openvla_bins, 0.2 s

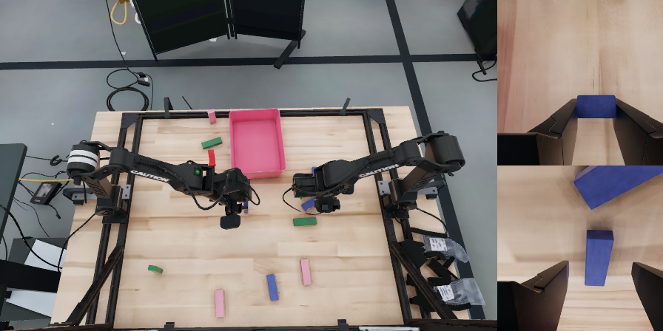R 233 55 1055, 4 0 100, -100 -3 4, 46. L -14 121 1004, 56 35 75, -1 91 -42, 23. Camera 1036, -1 -42 -91

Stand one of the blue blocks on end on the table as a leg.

128 129 144 129 127 128 142 128 129 133 128 128 128 39
